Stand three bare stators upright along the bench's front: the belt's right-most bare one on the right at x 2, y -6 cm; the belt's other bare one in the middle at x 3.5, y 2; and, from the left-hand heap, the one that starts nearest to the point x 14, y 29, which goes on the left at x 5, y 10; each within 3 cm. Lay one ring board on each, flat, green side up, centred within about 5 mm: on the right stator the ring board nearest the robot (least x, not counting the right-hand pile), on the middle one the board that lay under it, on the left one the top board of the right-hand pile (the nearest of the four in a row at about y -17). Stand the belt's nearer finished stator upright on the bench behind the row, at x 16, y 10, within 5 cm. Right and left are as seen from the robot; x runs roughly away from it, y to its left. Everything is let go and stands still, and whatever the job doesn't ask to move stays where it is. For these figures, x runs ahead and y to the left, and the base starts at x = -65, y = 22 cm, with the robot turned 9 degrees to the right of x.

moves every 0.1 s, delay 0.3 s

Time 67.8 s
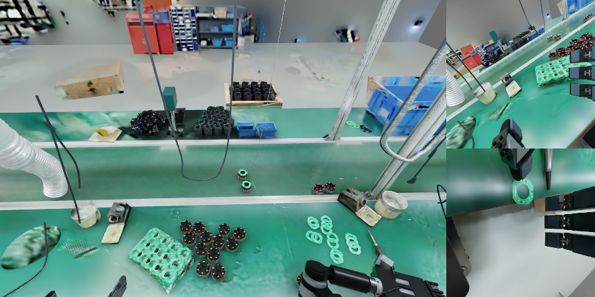C541 R634697294500600491441508581057e586642247 L398668293470535589595503531114e349607200 E500541

R498500499500507501500
R498500499500505501500
R499501500
R500503500
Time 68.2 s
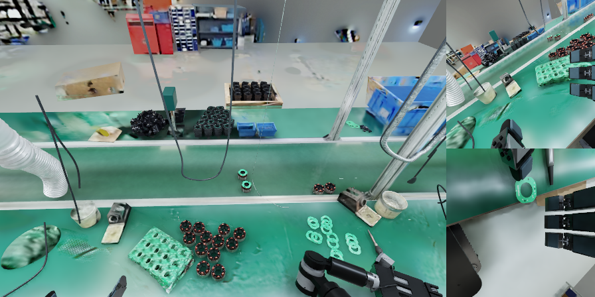C541 R633697294498599490450508586057e584642252 L398668293470535589595503531114e349607200 E500541

R500503500
R500502500
hold
hold
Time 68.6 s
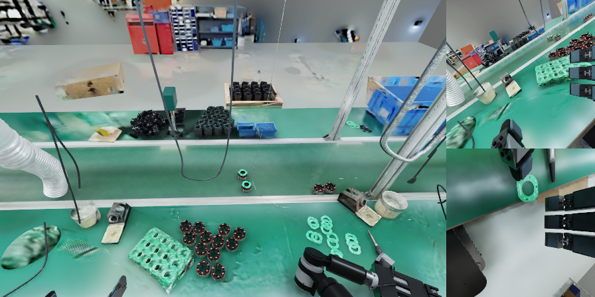C541 R632698293497599490453507588057e584642254 L398668293470535589595503531114e349607200 E500541

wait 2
R501500502
R502500504
R502500503
R501502501
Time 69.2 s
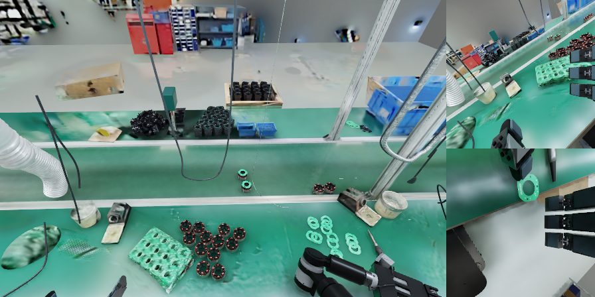C541 R632698293496599490453507588057e584642255 L398668293470535589595503531114e349607200 E500541

R500503500
R500503500
R500503500
R500502499
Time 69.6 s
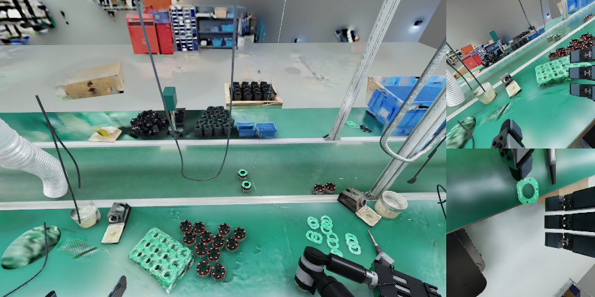C541 R633698294497599490453507588057e584642256 L398668293470535589595503531114e349607200 E500541

R501500498
R502500498
R501501497
R501500497
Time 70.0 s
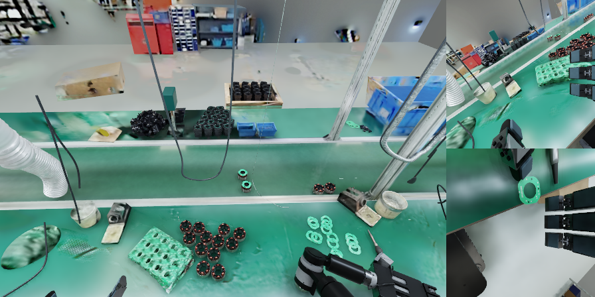C541 R633699294496599490453507588057e584642256 L398668293470535589595503531114e349607200 E500541

hold
R501500498
R501500498
R501500497
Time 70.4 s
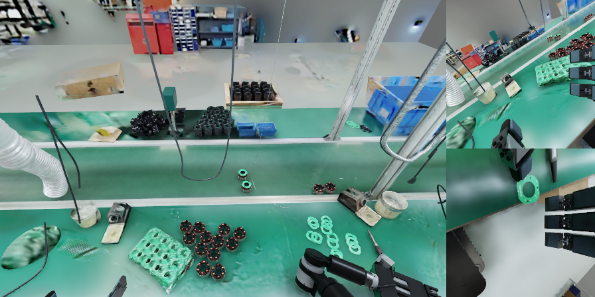C541 R633699293497599490453507588057e584642255 L398668293470535589595503531114e349607200 E500541

R501500497
R502500498
hold
hold
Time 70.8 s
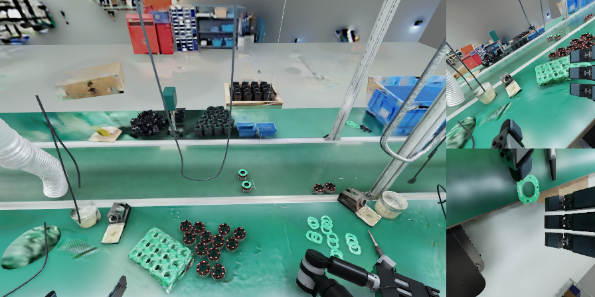C541 R634699292497599490453507588057e585642254 L398668293470535589595503531114e349607200 E500541

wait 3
R500502500503500502500
R500503500506501504500
R499503499507501504500
R499502499505500502500
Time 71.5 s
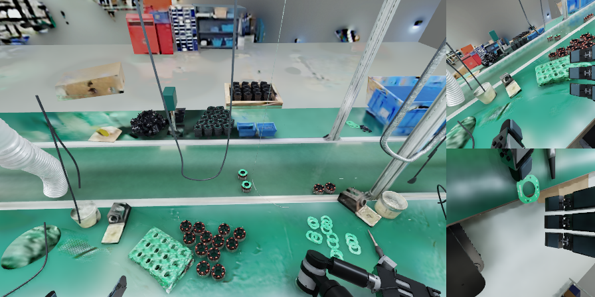C541 R634699292496599491453506588057e585642253 L398668293470535589595503531114e349607200 E500541

R500502499505500503500
R500502500507501504500
R499503499508501504500
R500502499505500502500
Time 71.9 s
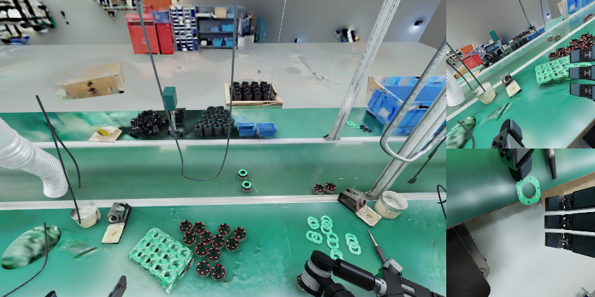C541 R634700292492600500454496589056e586642249 L398668293470535589595503531114e349607200 E500541

R500501499
hold
hold
hold
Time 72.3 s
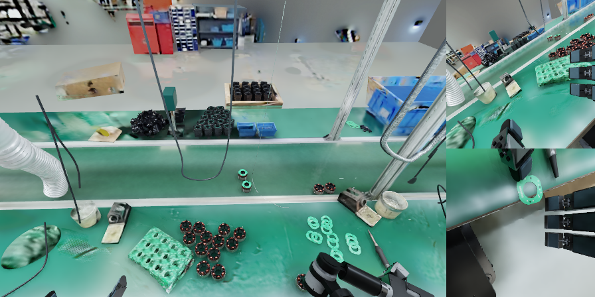C541 R634701292487599508455487588056e586641245 L398668293470535589595503531114e349607200 E500541

R499501501502501501479
R499502503503501502479
R499502502503500502500
R499502502503500502500
R498502502502500502500
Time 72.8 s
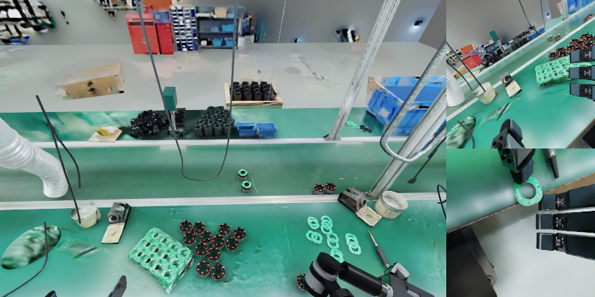C541 R634701293487599510455485588035e586641244 L398668293470535589595503531114e349607200 E500541

R498502502502500501500
hold
hold
R500499500493499497500
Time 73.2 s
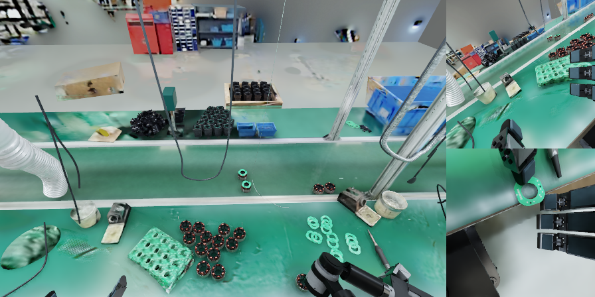C541 R634702293484598514456481588035e586641244 L398668293470535589595503530114e349607200 E500541

R501497499486499493500
R500495500484499492500
R500495501484499492500
R500497502491499495500
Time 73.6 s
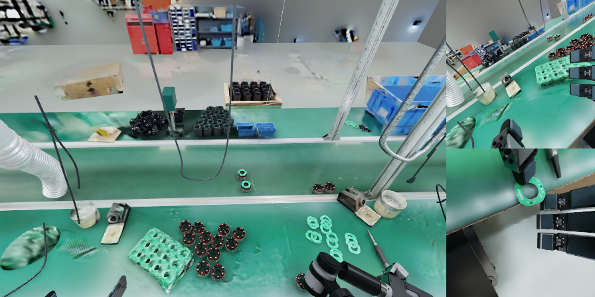C541 R634701293488599508455487588035e585641246 L398668293470535589595503531114e349607200 E500541

R500499502
hold
hold
hold
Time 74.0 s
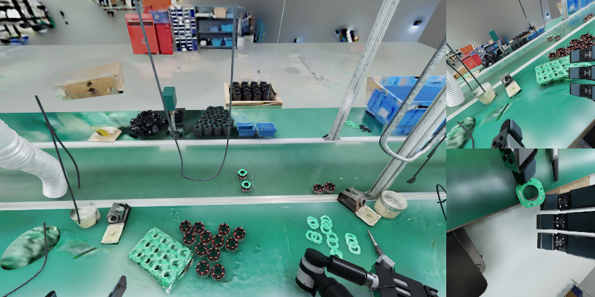C541 R633700294496600491453506588035e584642255 L398668293470535589595503531114e349607200 E500541

R500500499500500500495
R500500500500500500495
R499500500500500500495
R500500500500500500495
R500500500500500500495
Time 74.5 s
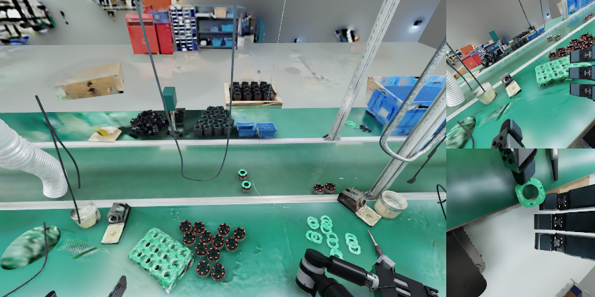C541 R633700293496599491453506588030e584642255 L398668293470535589595503531114e349607200 E500541

R500500500500500500495
R500500500500500500495
R500500500500500500495
R500500500
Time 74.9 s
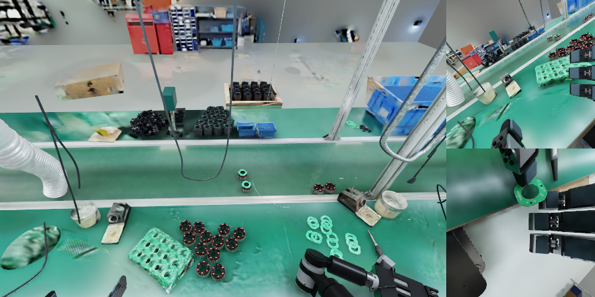C541 R633700293496599491453507588017e584642255 L398668293470535589595503531114e349607200 E500541

R500500500500500500495
R500500500500500500495
R500500500500500500496
R500500500500500500495
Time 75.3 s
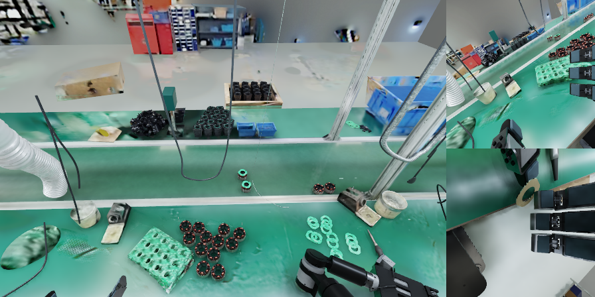C541 R633700293496599490453507588011e584642255 L398668293470535589595503531114e349607200 E500541

hold
hold
hold
hold
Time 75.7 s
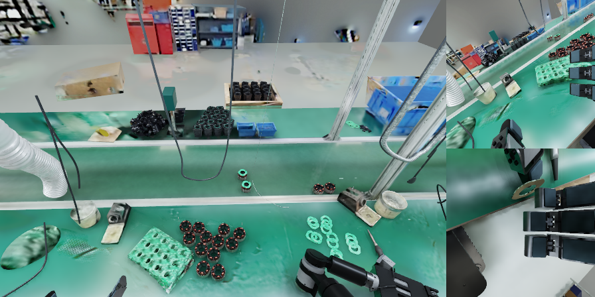C541 R633700293496599490453507588000e584642255 L398668293470535589595503531114e349607200 E500541

hold
hold
hold
hold
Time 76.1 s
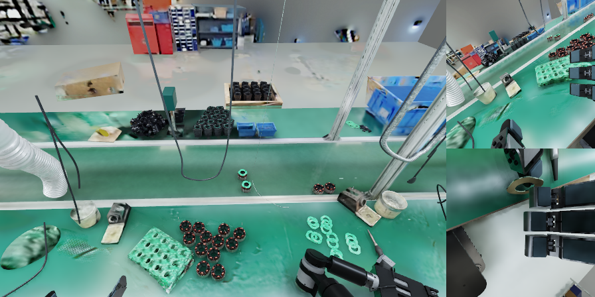C541 R633700293496599490453507588000e584642255 L398668293470535589595503531114e349607200 E500541

R500497500
R500494500
R500491503
R500489506
R500488507
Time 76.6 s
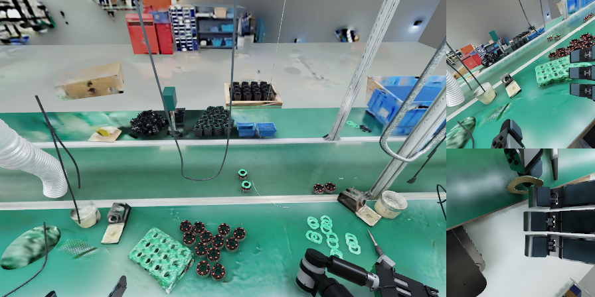C541 R633700293496599490453507588000e585642255 L398668293470535589595503531114e349607200 E500541

R500488506
R500487507
R500491505
R500491505
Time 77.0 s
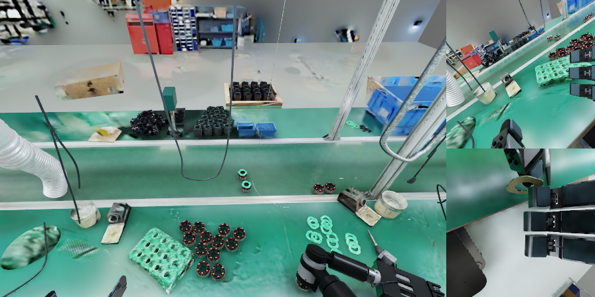C541 R633695295496599489453507588000e585642255 L398668293470535589595503531114e349607200 E500541

R499489506
R500487507
R500487507
R500487507
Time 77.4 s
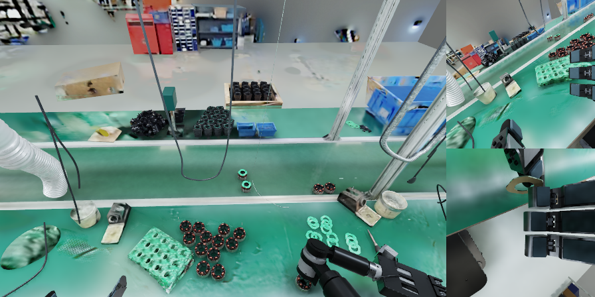C541 R633691297496599489453507588000e585642256 L398668293470535589595503531114e349607200 E500541

R500491505
R500497502
hold
hold
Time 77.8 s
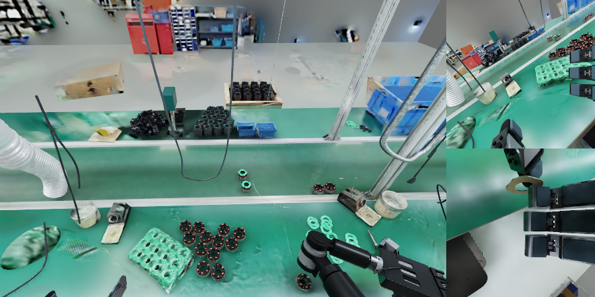C541 R633686300496599489453507588000e585642257 L398668293470535589595503531114e349607200 E500541

hold
R500499504501497499500e501500497
R498498512504490497500e502501489
R492497523508480495500e503502479
R481497531510472494500e505501469
R465497535511466495500e507500464
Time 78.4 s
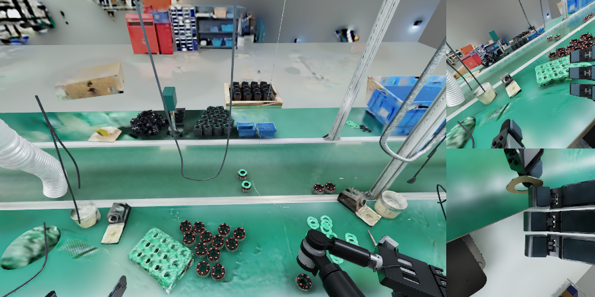C541 R633685302497600491450506586000e585642256 L398668293470535589595503531114e349607200 E500541

R446497534512461498500e509498459
R427497526512459502500e510495457
R414497514511460505500e511493458
R411498500508464508500e510492463
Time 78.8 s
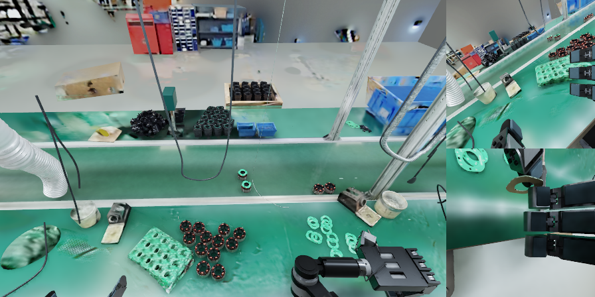C541 R622683316505599509418499557000e588642244 L398668293470535589595503531114e349607200 E500541

R417497491506469509500e509492469
R433497486504477508500e508493476
R460498489502487505500e504496487
R485499495500495502500e502498494
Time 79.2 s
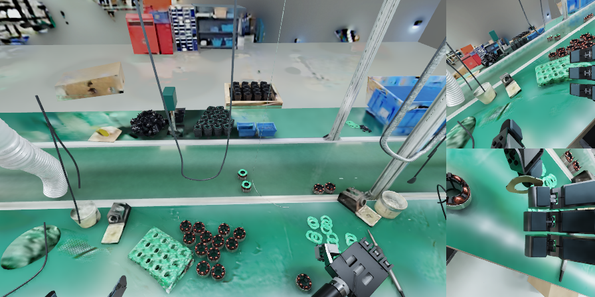C541 R587682321487596523401485504000e592640228 L398668293470535589595503531114e349607200 E500541

R498500499
R500500499
hold
hold
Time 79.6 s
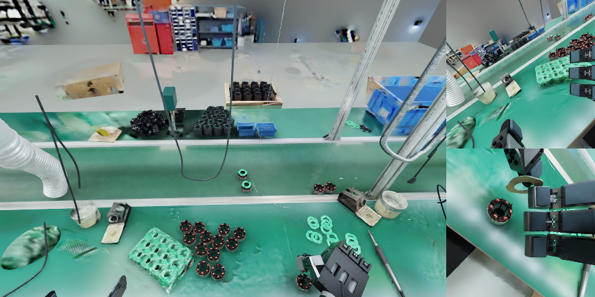C541 R572681317476595522403479486000e593638222 L398668293470535589595503531114e349606200 E500541

hold
R498504499
R497507497
R497507497
R498506497
R498506498
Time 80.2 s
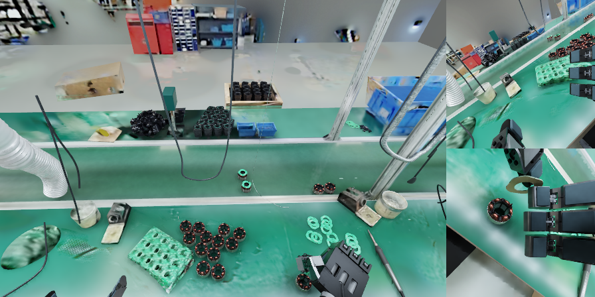C541 R572682317476595522403479486000e593638222 L398668293470535589595503531114e349606200 E500541

R498505498
R498504498
R498504498
R498504498
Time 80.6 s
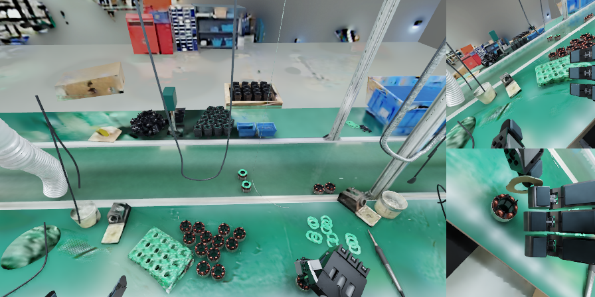C541 R571684316477595522403479486000e593638222 L398668293470535589595503531114e349606200 E500541

R498504499
R499503499
R499502499
R499502499e503503504
